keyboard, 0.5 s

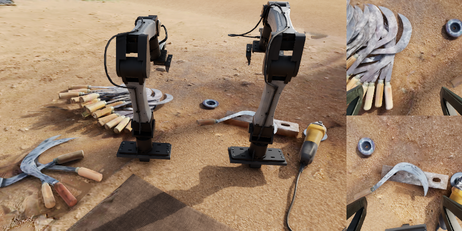R 379 375 1008, 7 93 37, 98 0 -20, 98. L -72 420 1051, 9 89 46, 98 1 -20, 98. Camera 701, 0 54 84, 100 0 0

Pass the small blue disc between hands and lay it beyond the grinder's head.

R> a5 f25 w14 k4 e6 j1 L> d50 f48 w21 i2 e5 l1
